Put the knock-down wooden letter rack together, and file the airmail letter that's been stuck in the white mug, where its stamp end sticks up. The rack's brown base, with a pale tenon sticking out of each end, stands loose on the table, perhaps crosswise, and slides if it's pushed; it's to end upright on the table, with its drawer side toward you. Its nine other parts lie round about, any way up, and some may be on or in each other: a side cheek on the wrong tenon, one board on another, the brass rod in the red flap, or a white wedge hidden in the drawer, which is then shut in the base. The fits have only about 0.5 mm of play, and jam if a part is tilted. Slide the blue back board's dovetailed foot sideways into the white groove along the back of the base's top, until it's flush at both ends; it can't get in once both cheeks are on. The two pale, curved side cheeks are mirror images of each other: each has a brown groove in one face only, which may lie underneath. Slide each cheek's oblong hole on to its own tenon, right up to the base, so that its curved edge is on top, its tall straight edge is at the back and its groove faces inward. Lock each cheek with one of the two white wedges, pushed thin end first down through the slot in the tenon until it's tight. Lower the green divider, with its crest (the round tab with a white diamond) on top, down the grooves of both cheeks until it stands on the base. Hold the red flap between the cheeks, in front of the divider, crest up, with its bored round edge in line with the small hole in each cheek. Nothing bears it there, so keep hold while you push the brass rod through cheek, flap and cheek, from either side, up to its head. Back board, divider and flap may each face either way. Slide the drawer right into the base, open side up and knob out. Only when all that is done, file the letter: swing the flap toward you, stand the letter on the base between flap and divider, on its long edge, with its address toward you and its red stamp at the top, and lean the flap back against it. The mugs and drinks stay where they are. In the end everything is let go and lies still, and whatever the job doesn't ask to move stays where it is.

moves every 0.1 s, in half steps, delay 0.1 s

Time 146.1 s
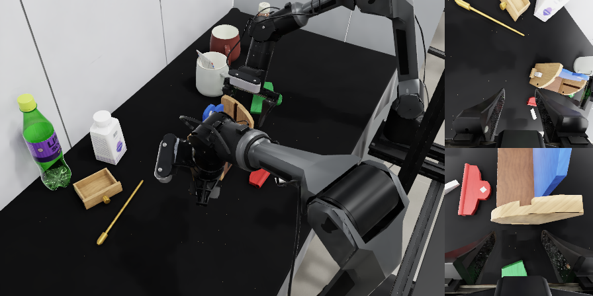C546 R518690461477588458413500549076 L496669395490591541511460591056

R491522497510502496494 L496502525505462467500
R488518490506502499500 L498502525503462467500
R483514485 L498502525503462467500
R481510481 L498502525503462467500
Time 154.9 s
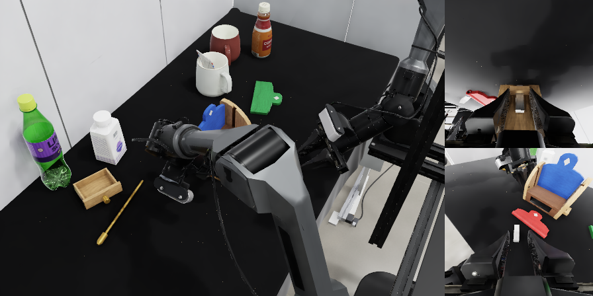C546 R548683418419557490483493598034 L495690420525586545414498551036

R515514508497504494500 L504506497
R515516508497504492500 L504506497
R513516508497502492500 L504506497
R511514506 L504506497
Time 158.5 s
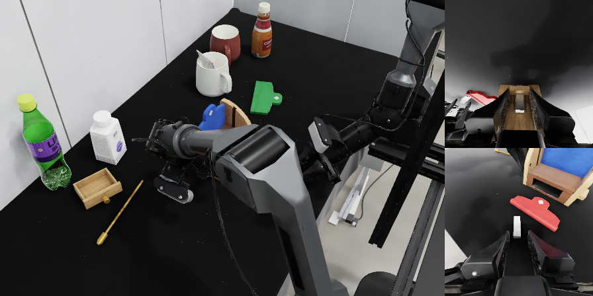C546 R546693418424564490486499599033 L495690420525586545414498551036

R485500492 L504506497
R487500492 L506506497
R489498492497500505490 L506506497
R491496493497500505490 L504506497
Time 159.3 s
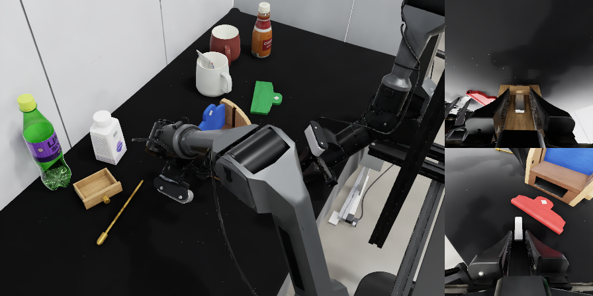C546 R545695417424564489485500599024 L495690420525586545414498551036

R491492497499502504477 L506506497
R494492499498502502477 L504506497
R496496499500502502488 L504506497
R498498500500500500488 L506506497
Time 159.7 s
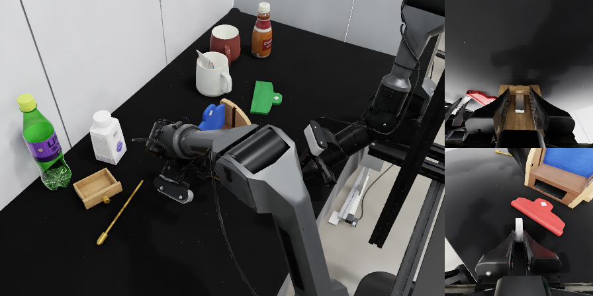C546 R544694417423563489487500599013 L495690420525586545414498551036

R500498500500500500488 L504506497
L504506497
L506506497
L504506497
L504506497
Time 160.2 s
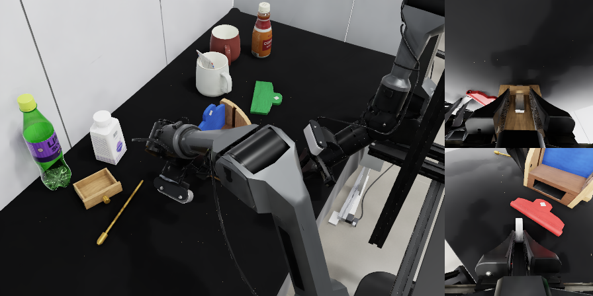C546 R544694417423563490487500599013 L495690420525586545414498551036

L506506497
L506506497
L504506497
L506506497
L506506497
L504506497
L504506497
L506506497
L506506497
R500490500 L504506497
R500480500 L504506497
R500460500 L506506497
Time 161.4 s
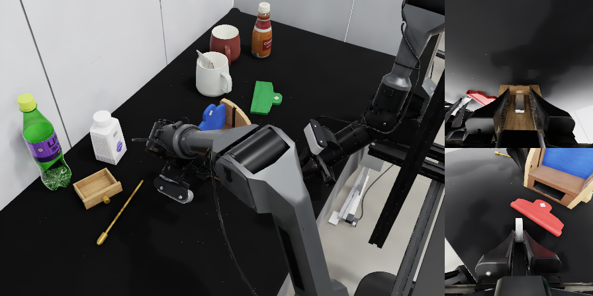C546 R544692417423563489486500599013 L495690420525586545414498551036

R498446500 L506506497
R492436499496502503490 L504506497
R488432498493502505490 L504506497
R475434498485504509490 L504506497
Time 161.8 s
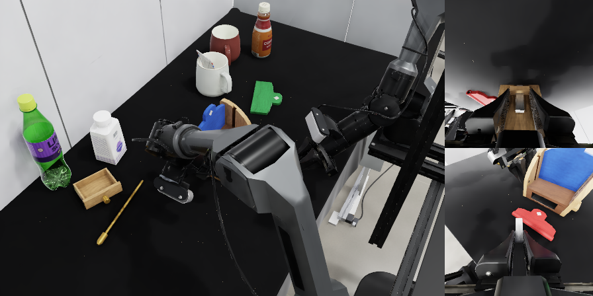C546 R542682417422561489488502599013 L495690420525586545414498551036

R467436499482506511490 L504506497
R458436503476510514490 L504506497
R450430506474514514490 L504506497
R441422514468516517490 L506506497
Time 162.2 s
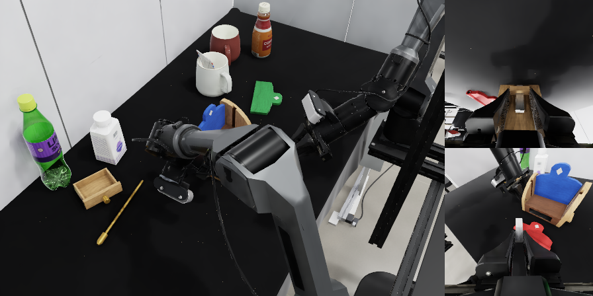C546 R537673418418555487492511599013 L495690420525586545414498551036

R438414518464518518490 L506506497
R437412526460518519490 L504506497
R438412530460520517490 L504506497
R439414538460520515490 L504506497
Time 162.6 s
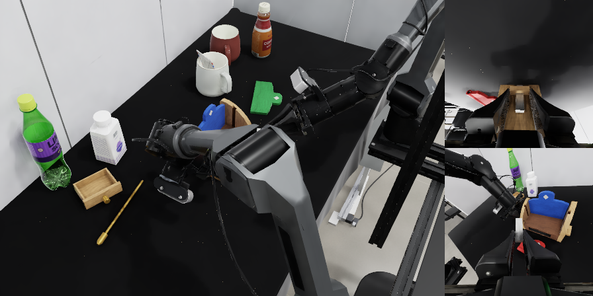C546 R527659422411544487501531595013 L495690420525586545414498551036

R442414544460518515490 L506506497
R446418553460518515490 L504506497
R451418557460518513490 L504506497
R454422564461518510490 L506506497
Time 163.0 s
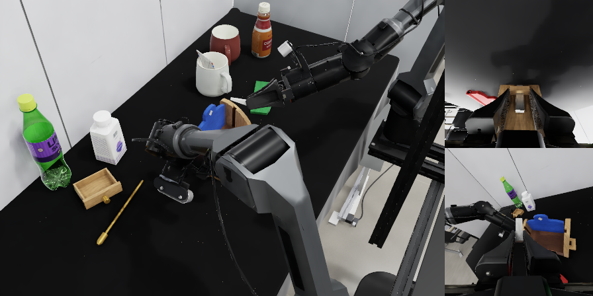C546 R516644431406533490511555583013 L495690420525586545414498551036

R459426570461518508490 L504506497
R464432577459518507490 L504506497
R468438578458518505490 L504506497
R474448579460518503490 L506506497
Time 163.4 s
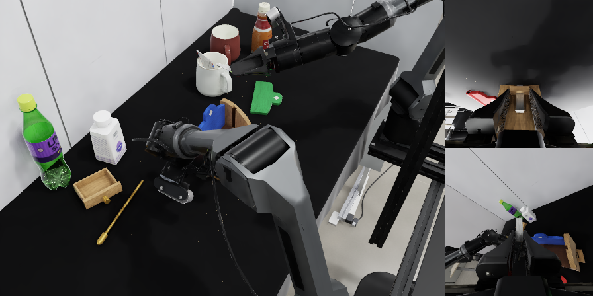C546 R509633444404527495517573566013 L495690420525586545414498551036

R480456576462518500490 L504506497
R489470555471512499490 L504506497
R491480554471510495490 L504506497
R492486562466512491490 L504506497
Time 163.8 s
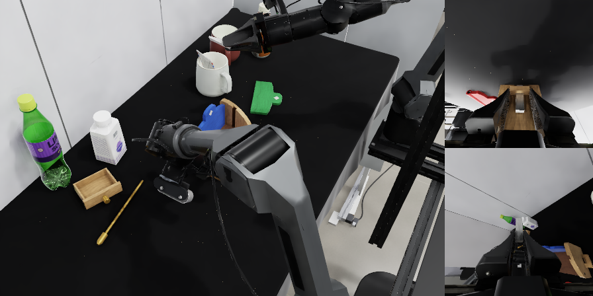C546 R506627456404527499523584550013 L495690420525586545414498551036

R493492570460516488490 L504506497
R497500569455516487490 L506506497
R500514561457516483490 L504506497
R501526557458512481490 L504506497
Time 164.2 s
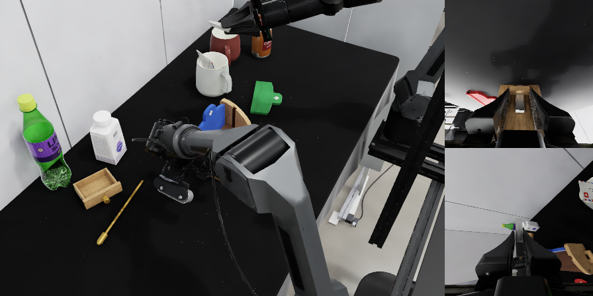C546 R506625466405531501530591529013 L495690420525586545414498551036

R502536548458512479490 L506506497
R503542542460510476490 L504506497
R505548530455510475490 L504506497
R506554523455508475490 L504506497
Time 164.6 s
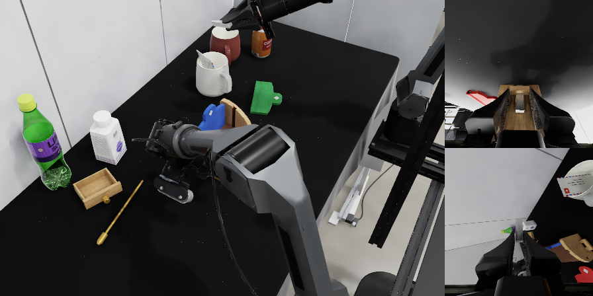C546 R507629474409541500541591504014 L495690420525586545414498551036

R509562515457508475490 L504506497
R508564509459506472490 L504506497
R510570498457504471490 L504506497
R511576492457504471490 L506506497
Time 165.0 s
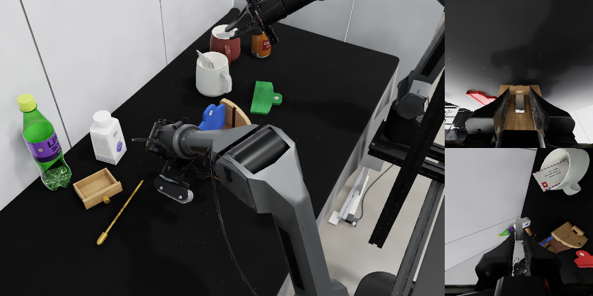C546 R509639477416554492554582480014 L495690420525586545414498551036

R514580484456502469490 L504506497
R514582475456502469490 L504506497
R517588467456500467490 L504506497
R518592459456500467490 L504506497
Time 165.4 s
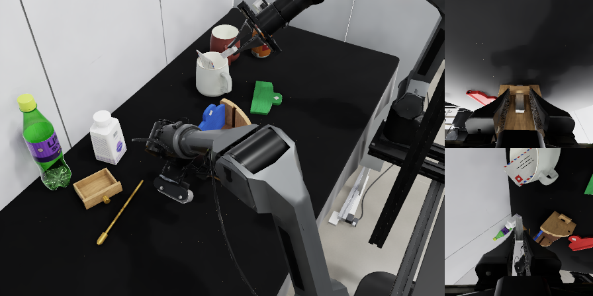C546 R511650474425563480565566463014 L495690420525586545414498551036

R518590450458498466490 L506506497
R519588444460496468490 L504506497
R517568455470496477490 L504506497
R517562453474496478490 L506506497
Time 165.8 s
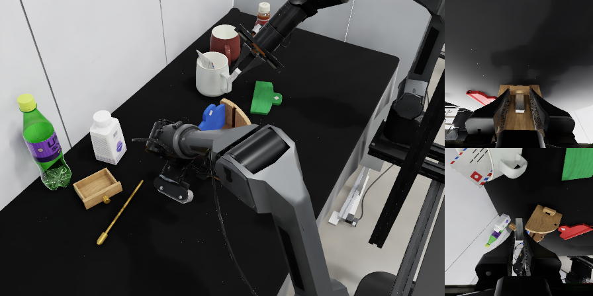C546 R514662468435569467574548452014 L495690420525586545414498551036

R517560455476496480490 L504506497
R514548461481496483490 L504506497
R514546463483496483490 L506506497
R513542466486494486490 L504506497
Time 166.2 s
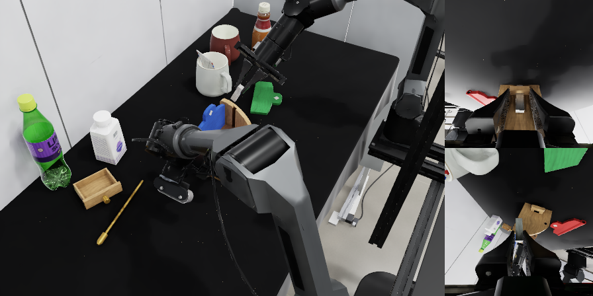C546 R516668463440570461578538450014 L495690420525586545414498551036

R513540469488496488490 L504506497
R512538472488496488490 L504506497
R510534476490496489490 L504506497
R509530478492496491490 L504506497
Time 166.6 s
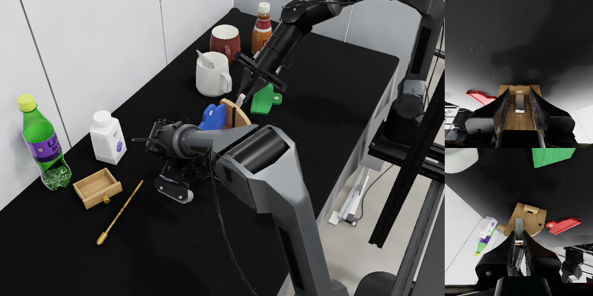C546 R517673460444571457580533449014 L495690420525586545414498551036

R509528478492496491490 L504506497
R509528480493498493490 L504506497
R509528480493498493490 L504506497
R507526483495498493490 L504506497
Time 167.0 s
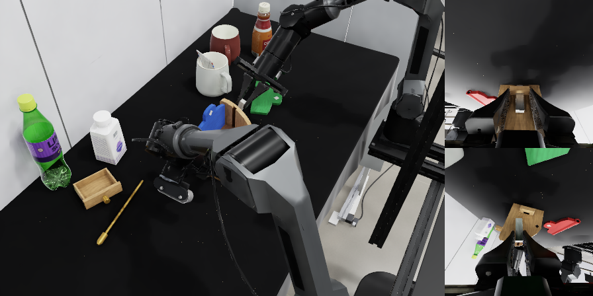C546 R517675458446571455581530449014 L495690420525586545414498551036

R504522487495498495490 L504506497
R505520491497500494490 L504506497
R505518493 L506506497
R505516493 L504506497
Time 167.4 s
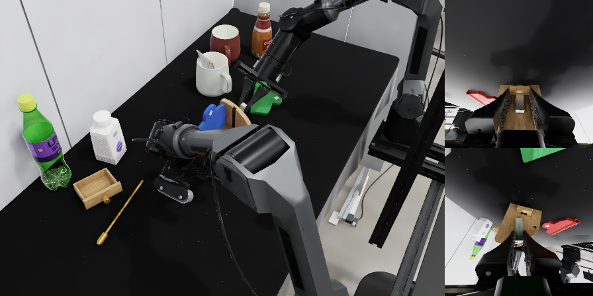C546 R517676457446571454581529450014 L495690420525586545414498551036

R503516495 L504506497
R503514495 L504506497
R504512497 L504506497
R502508498 L506506497
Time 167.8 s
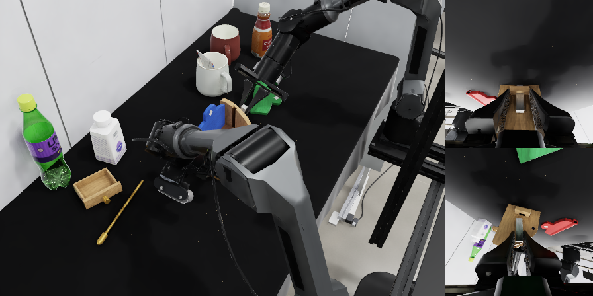C546 R518678456448571454582527450014 L495690420525586545414498551036

L504506497
L504506497
L504506497
L504506497
L504506497
L506506497
L504506497
L504506497
L504506497
R500502498 L504506497
R497506496 L504506497
R495510493 L504506497
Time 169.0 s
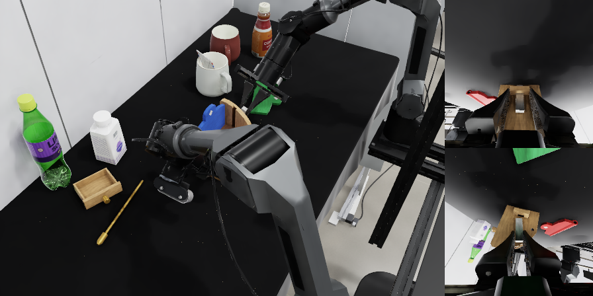C546 R518678456448572453582527449014 L495690420525586545414498551036

R492512491498500502490 L504506497
R495514493 L504506497
R495514495 L506506497
R499512496 L506506497
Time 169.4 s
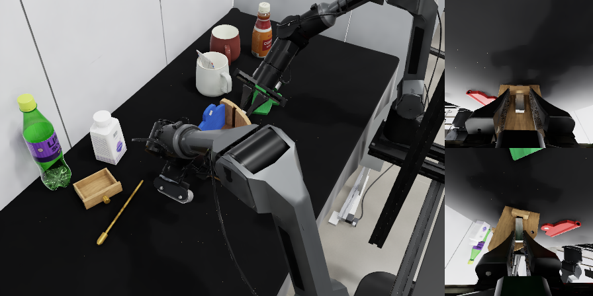C546 R517681454447571453581526448014 L495690420525586545414498551036

R501510496 L504506497
R505504495 L504506497
R509498492 L504506497
R511498492 L504506497
